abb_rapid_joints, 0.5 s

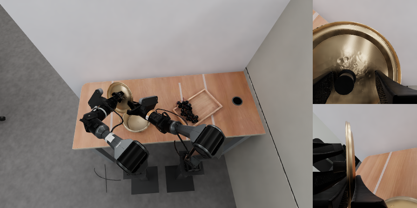R joints 47 82 -31 0 -34 41, 265 150 193, 65 73 -22, 48 -61 -63, 6. L joints 47 68 -43 -65 65 39, 292 211 210, 79 -35 -50, 22 -61 76, 59. Camera -161 18 995, 46 0 -89, -4 -100 -2
T_ROB_R: MoveAbsJ [47.3,82.2,-30.6,0.0,-34.0,40.9], vmax, fine, tool0;
T_ROB_R: g_MoveTo 5.9;
T_ROB_L: MoveAbsJ [47.1,67.8,-42.9,-65.4,65.4,38.5], vmax, fine, tool0;
T_ROB_L: g_MoveTo 58.9;

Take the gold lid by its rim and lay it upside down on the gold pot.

T_ROB_R: MoveAbsJ [48.0,80.0,-28.5,0.9,-35.3,35.2], vmax, fine, tool0;
T_ROB_R: g_MoveTo 0.0;
T_ROB_L: MoveAbsJ [53.4,62.4,-46.7,-59.3,67.0,35.8], vmax, fine, tool0;
T_ROB_L: g_MoveTo 60.1;
